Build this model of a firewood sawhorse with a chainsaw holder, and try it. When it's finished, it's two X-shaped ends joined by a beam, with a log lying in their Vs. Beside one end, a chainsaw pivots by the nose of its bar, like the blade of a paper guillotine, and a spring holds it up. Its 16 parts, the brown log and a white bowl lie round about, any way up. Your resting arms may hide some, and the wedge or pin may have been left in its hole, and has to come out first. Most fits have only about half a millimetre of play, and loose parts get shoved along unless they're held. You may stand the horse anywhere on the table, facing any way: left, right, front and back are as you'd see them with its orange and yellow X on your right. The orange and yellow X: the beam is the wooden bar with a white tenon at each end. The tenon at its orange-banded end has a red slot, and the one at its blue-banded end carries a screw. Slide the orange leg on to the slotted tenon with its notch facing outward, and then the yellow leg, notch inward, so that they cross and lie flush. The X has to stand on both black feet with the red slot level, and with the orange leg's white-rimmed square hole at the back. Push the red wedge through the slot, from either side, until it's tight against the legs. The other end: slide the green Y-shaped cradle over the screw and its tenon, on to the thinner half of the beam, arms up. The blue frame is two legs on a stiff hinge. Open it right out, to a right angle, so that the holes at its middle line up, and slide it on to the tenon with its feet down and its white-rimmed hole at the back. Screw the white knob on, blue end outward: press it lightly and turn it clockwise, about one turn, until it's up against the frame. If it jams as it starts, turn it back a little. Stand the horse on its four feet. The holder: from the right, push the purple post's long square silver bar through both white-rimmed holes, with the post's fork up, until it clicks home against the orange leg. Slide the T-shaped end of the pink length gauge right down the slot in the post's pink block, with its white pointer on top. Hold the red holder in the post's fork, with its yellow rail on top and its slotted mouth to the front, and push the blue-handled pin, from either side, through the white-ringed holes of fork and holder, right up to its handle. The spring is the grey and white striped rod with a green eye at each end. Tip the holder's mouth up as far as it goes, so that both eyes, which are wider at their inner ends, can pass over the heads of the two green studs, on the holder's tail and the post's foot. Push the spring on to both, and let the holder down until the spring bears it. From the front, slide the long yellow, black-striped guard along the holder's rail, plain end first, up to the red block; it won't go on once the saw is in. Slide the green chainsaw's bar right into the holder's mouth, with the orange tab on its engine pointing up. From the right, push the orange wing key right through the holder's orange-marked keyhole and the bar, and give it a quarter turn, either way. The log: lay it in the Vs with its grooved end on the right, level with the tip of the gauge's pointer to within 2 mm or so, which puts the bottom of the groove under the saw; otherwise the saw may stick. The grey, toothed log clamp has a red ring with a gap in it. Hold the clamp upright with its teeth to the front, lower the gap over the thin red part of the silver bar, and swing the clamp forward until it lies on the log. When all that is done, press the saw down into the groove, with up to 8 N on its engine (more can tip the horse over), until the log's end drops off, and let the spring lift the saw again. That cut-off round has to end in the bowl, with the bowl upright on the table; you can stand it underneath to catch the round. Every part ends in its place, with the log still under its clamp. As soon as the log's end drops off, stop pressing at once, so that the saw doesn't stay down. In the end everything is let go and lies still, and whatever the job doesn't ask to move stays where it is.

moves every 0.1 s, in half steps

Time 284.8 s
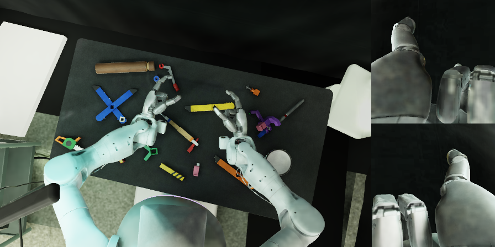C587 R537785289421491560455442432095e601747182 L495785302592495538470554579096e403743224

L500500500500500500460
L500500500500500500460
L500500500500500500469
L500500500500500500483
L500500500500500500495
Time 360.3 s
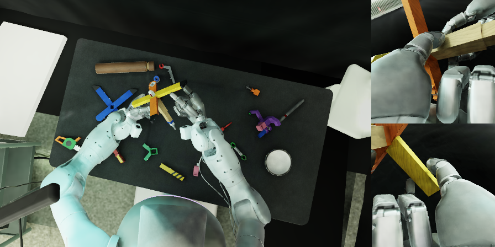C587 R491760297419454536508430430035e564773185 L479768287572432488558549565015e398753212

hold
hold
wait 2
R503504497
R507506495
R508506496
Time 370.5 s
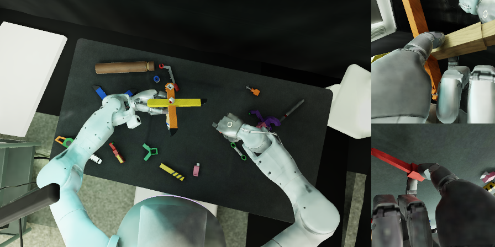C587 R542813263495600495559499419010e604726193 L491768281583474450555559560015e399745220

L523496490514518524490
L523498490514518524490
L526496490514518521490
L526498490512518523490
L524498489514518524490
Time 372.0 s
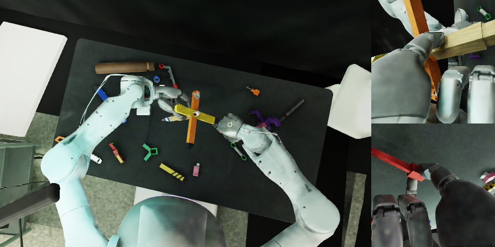C587 R542814263495600495559499419010e604725194 L505767275557529423546567559015e410730234

L509500495505506509490
L509498495504506508490
L508500496504506508490
L508500496505506507490e510478510
L507500498505506507490e510476510
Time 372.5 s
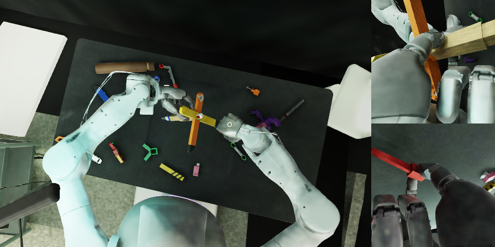C587 R542813263495600495559499419010e603725194 L508767274549537421543568559015e413726236

L506496499
L505498497502502504490
L507500498502504507490
L507500498503506505490
L508500496505506507490
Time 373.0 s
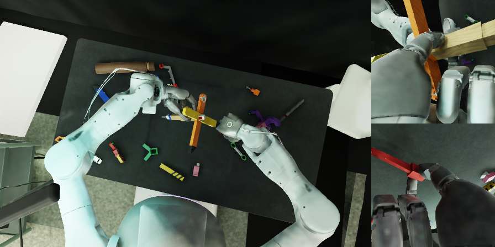C587 R542813263495600495559499419010e603725194 L509767273544542421542568560015e415724238

L508498496504504508490e511478509
L508498496502504507490e511476509
L507498498503504505490
L504500498503504503490
hold
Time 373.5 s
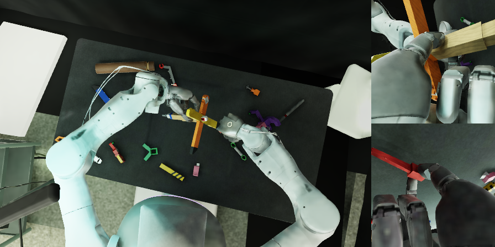C587 R542814263495600495559499419010e604725194 L511766273539546420541568560015e417721239

hold
hold
hold
R517492514502508501494e506500492
R568470547505532504494e518498471
R640442581509562508494e533496447
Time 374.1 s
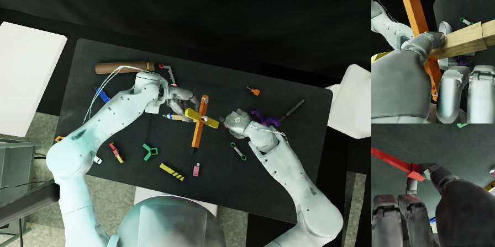C587 R553808271491600499543503410010e606724189 L511766273539546420541568560014e417721239

R712418588514584511494e541492423
R768396566517596511494e543488409
R800382528517598511494e538482402
R801374485517594511494e529478403
R767378448518580509494e520476411
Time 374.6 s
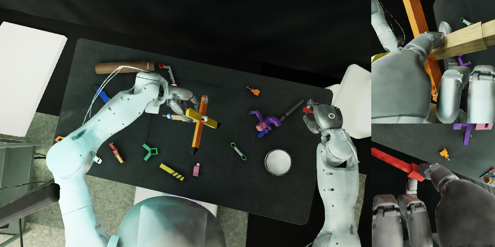C587 R627777279491596525457519412010e615720166 L511766273539546420541569560014e417721239

R706400435515562507494e512478430
R620440453507536503494e505488458
R541480481502512501494e501496486
R507500495
hold
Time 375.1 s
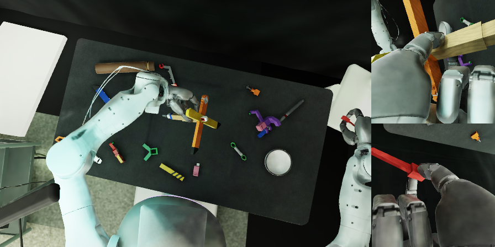C587 R650766272495595532438522425010e617718158 L511766273539546420541569560014e417721239

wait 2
R462484518506488499494e500500503
R363434562518454499494e500498513
R253376584532418498494e499496527
R188340557540400491494e497494533
R318406518523442493494e498496519
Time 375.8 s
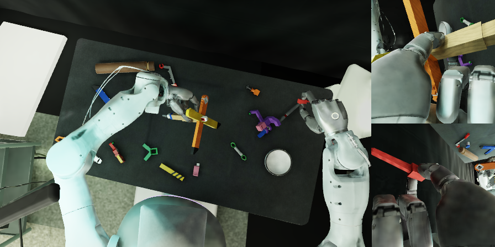C587 R601741285476587544486542410010e617717162 L511766273539546420541569560014e417721239

R333416484523444490494e498496519
R280394457531424484494e497492523
R340422456523444488494e497494520
R447474480509482495494e499498507
R494498498
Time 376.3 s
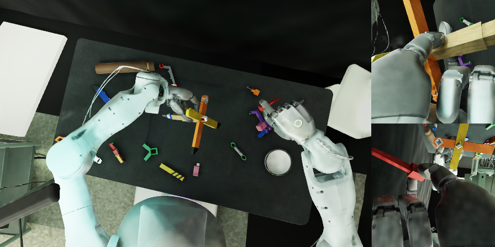C587 R564723279463581546527557423010e616716167 L511766273539546420541569560014e417721239

hold
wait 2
R463518496495492509494e498506512
R370558480485474532494e490524535
R283592451473462556494e481544559
R260594422461462568494e471560564
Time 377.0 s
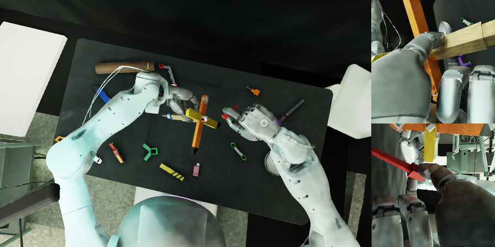C587 R537734273438573529527555421010e614721173 L511766273539546420541569560014e417721239

R297570414459472564494e469560555
R375538438469484542494e478542531
R456512475487494516494e491518511
R494500498
hold
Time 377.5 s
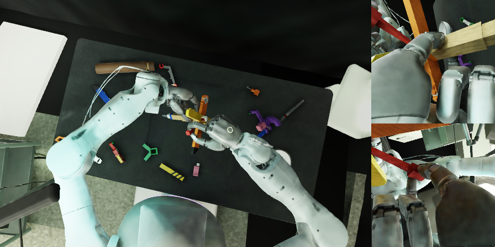C587 R507744261415552505522545413010e609730181 L511766273539546420541569560014e417721239

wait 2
R502502501
R503504503
R503504503500500497494
R503504503
R505506504
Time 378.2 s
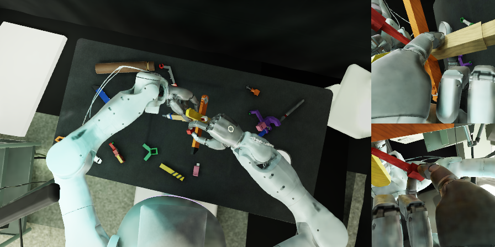C587 R508745261416553506522544413010e609730181 L511766273539546420541569560014e417721239

R505506504500500497494
R502504501
R503504503
R505504504500502497494
R506506505
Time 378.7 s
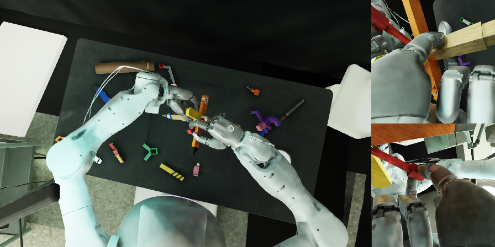C587 R509746262416555505523544413010e609730181 L511767273539546421541568560014e417721239

R508506506
R508506506
R508508506500502497494
R500500500500500500494
R500500500
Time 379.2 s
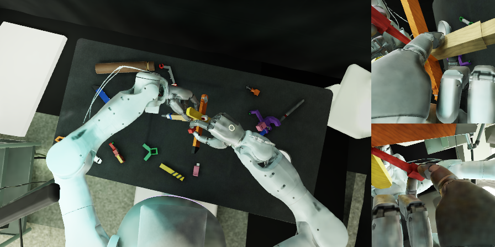C587 R510746262417555505524544413010e609730181 L511767273539547421541568561014e417721239

hold
hold
hold
R503502505498502499494
R505504507497502497494
R507504508495504496494
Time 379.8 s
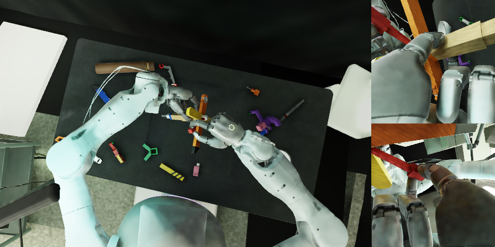C587 R510746262417555504524543413010e609730182 L511767273539547421541568561014e417721239

R507506511495504496494
R508508509 L501498496
R500500500500500500494 L501498496
R500500500 L501496496
R503502503 L501496498
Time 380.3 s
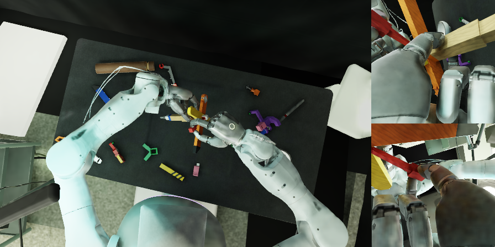C587 R510746263417556504524542413010e609729182 L510767273539547421540569561014e417721239

hold
L503496497
L501496496
R505504504499500502494 L501498498
R508504506497500503494 L501498498
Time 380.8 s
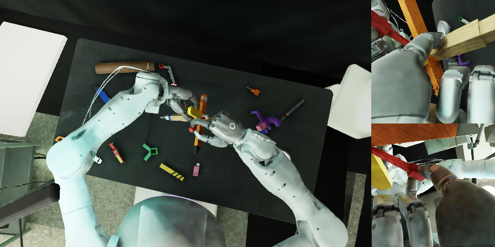C587 R510746263417555503524542413010e609730182 L511767273539547421540569561014e417721239

R508504506496500502494 L501496496
R508506506496500502494 L501496496
R509506508496500502494 L501496496
R509508508496500502494 L501496496
R509508508496500502494 L501496496
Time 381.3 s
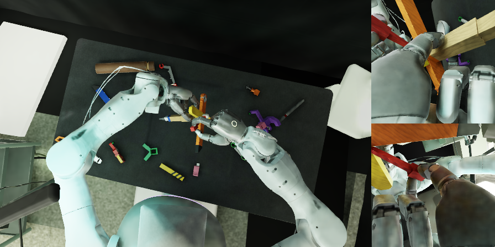C587 R511746264415552501525541412010e608730182 L510767273539547421540569561014e417721239

R508508506 L501496496
R500500500500500500494 L503494497
R500500500 L503494497
L503494497
L503496497
L503496497
R505504504499500502494 L503494497
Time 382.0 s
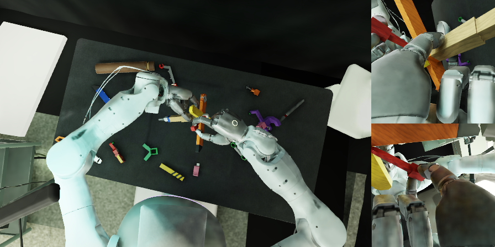C587 R512746264414551499525541412010e608730183 L510767273539547421540569561014e417721239

R506506505497498503494 L503494497
R508506506495498503494 L503496497
R509506508 L501494496
R500500500500500500494 L501494496
R500500500 L501494496
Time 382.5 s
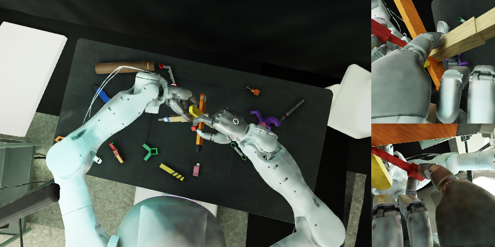C587 R512746264413549497526540412010e608731183 L510767273539547421540569561014e417721239

R503502503 L503494497
R503502503 L503496497
R503502503 L503496497
R503504503 L503494497
R505504504499500502494 L503496497
R508506506497500503494 L503496497
R509508508496500502494 L503496497
R509508508496500502494 L502494494
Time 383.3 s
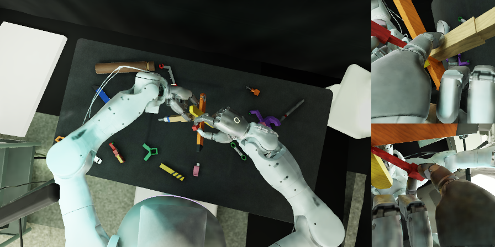C587 R513746265412546494526540412010e607731184 L510767273539547421540569561014e417721239

R509508508 L502494494
R508510509497500500494 L501494496
R500500500500500500494 L502494494
R500500500500500500494 L502494494
R503504503 L504492495
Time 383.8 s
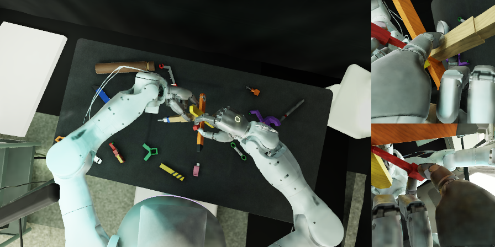C587 R513746265411545493527540412010e607732184 L510768273539547421540569561014e417721239

R502504504 L504494495
R502504504 L504494495
R503504503 L504494495
R503504503 L504494495
R505504504 L504494495
R506506505 L502494494
R507508508497502500494 L501494496
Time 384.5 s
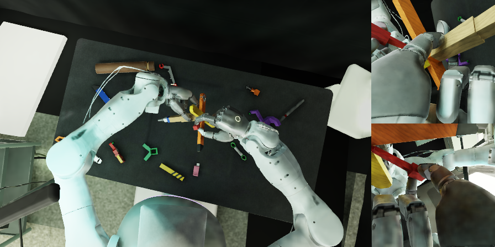C587 R513746265411545492527540412010e607732185 L510768273539547421540569561014e417721239

R508510509 L503494497
R500500500500500500494 L504494495
R500500500 L503492493
R503504503 L502492494
R502502501 L503494497
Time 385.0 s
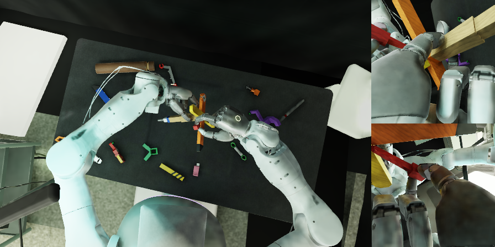C587 R513746265410544492527540412010e607732185 L510768273539547421540569561014e417721239

R502500501 L504494495
L504494495
R503502503 L503494497
R503504503 L503494497
R505506504 L503494497
R506506505 L503494497
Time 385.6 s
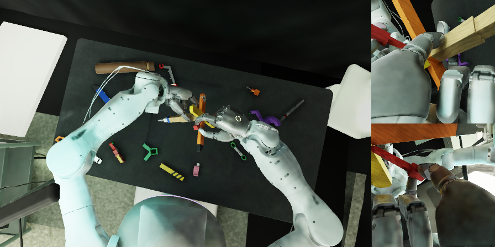C587 R514746265410544492528540412010e607732185 L510767273539547421540569561014e417721239

R505508507 L503494497
R507510508 L503494497
R508512509 L502494494
R500500500500500500494 L502494494
R500500500 L502494494
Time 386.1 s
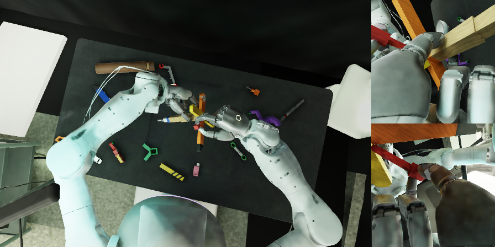C587 R514746265410543491528540413010e606732185 L510768273539548421540569561014e417721239

R503504503 L504494495
R503504503 L504494495
R502504504 L504494495
R503506505 L504494495
R505508507 L504494495
R504510508498504496494 L504494495
R504512508498504496494 L502492494
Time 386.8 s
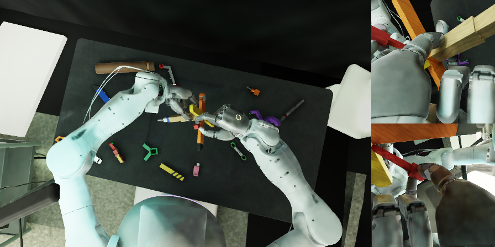C587 R514746266410543491528540413010e606732186 L510768274539548421539569561014e417721239

R505514509 L503492493
R500500500500500500494 L503492493
R500500500 L503492493
R503502503 L505492494
R503502500 L505492494
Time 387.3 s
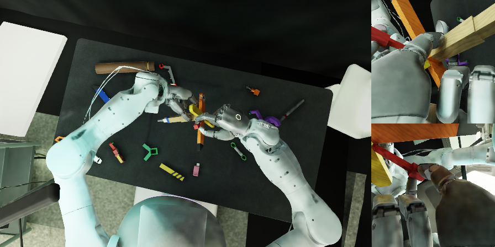C587 R514746266410543491528540413010e606732186 L510768273539548421539569561014e417721239

R503502500 L504492495
L504492495
L504494495
L503494497
R503506505 L503494497
R505508507500502497494 L504494495
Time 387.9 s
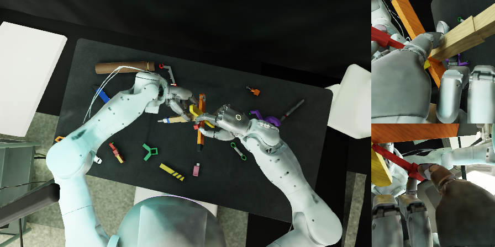C587 R514746265410543491528541413010e606732186 L510768273539547421540569561014e417721239

R505508507 L504494495
R505510507499502494494 L504492495
R507512508499502494494 L504492495
R507512508 L502494494
R500500500500500500494 L502492494
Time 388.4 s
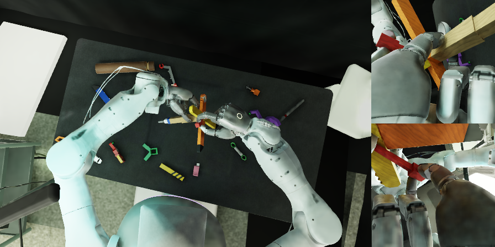C587 R515747267411545492528540413010e606732186 L510767273539547420541569560014e417721239

R500500500500500500494
R503504503
hold
hold
hold
R498498499500500497494
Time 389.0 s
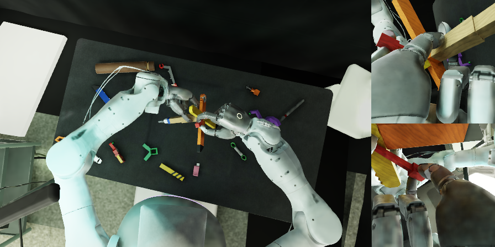C587 R515747267411546492528540413010e606732186 L510767273539546420541569560014e417721239

R498496496
R498496496500500497494
R500502500
R503506503
R503506503
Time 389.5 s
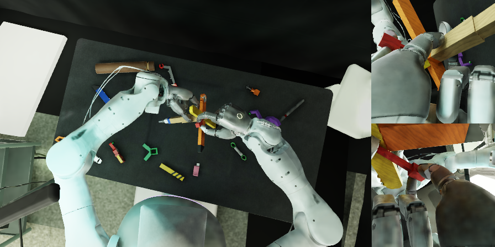C587 R515748267412547492529539413010e606732186 L511766273539546420541569560014e417721239

R502504501
R502506501e496516499
R502506504e494518498
R502506504
R503506503
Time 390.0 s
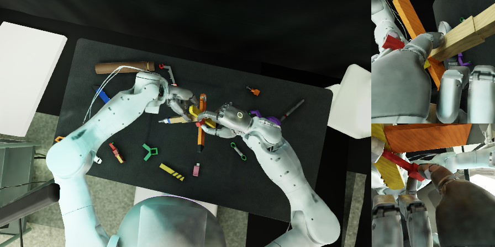C587 R516749268412547492529539413010e606734186 L511767273539547421541569560014e417721239

R503508503
R503510505
R503510505
R500500500
R500500500500500500494
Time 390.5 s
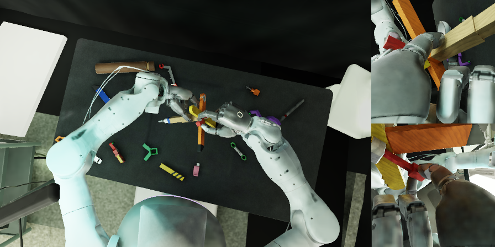C587 R516749268412547491529539413010e605734186 L511767273539547421541569560014e417721239

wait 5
R502500501
hold
hold
hold
hold
R502504504
R503506505
R503506505
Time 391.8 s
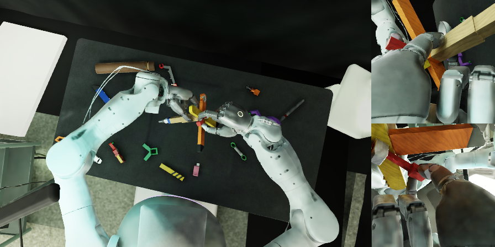C587 R516750268412546491530540413010e605735186 L511767273539547421541569560014e417721239

R503508505
R503510505
R503510505
R505510507
R500500500500500500494
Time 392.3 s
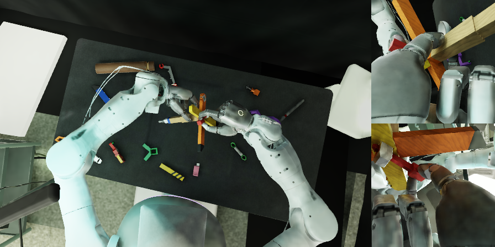C587 R517751269412546491530540413010e604735187 L510767273539547421541569560014e417721239

R500500500
hold
hold
hold
hold
L500502500
R500500500
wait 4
R502502501
R503506503
R503506505
R503506505
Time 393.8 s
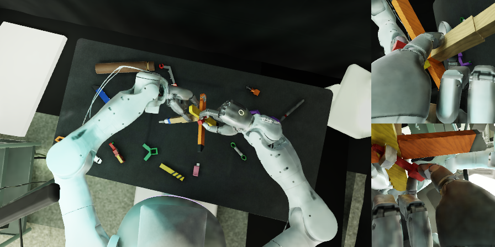C587 R518751270412546490530540413010e604735187 L511767273539546421541568560014e417721239

R503508505
R503508505
R503508505
R503508505e494516498
R506510505e494518498
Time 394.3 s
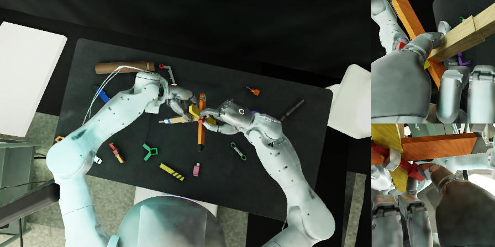C587 R518752270412546490530540414010e603737188 L511767273539547421541568560014e417721239

R506510505
R500500500
R500500500
hold
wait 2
R503504503
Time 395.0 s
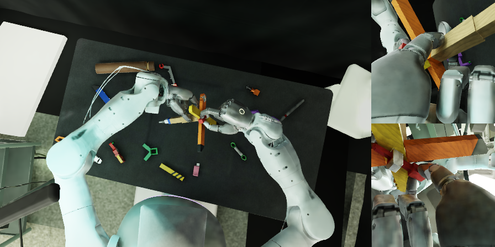C587 R518753271412546490530540413010e603738187 L511767273539547420541569560014e417721239

R503506505
R503508505e487534494
R505510507e482546491
R505512507
R500500500500500500494
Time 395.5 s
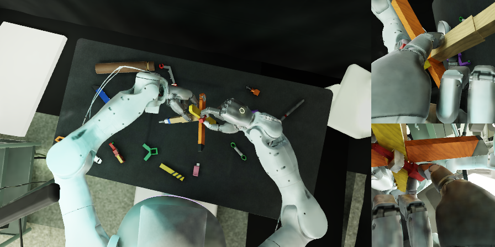C587 R519754271411545490530540414010e600744186 L511767273539547421540568561014e417721239

R500500500
R502502501
hold
R502504501
R500504503
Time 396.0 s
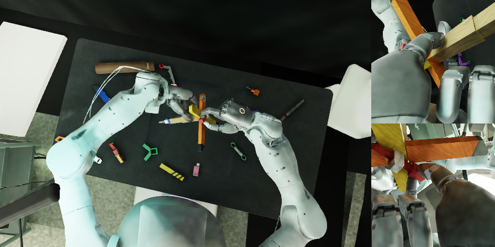C587 R519753271411545490530540414010e600744186 L511767273539547421541569560014e417721239

R500502503
R503502503
R503504503
R502504501
Re505490504
